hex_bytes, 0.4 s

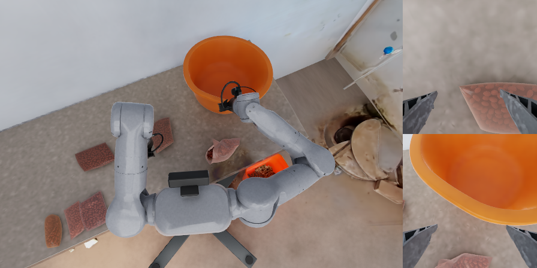R 124 912 491, -13 85 51, 97 2 22, 82. L -275 1119 345, 3 100 1, -31 0 95, 79. Camera 1209, -1 94 35, 100 1 0

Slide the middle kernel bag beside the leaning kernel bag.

80080080080080080001538CACB85C8158598BD0A1
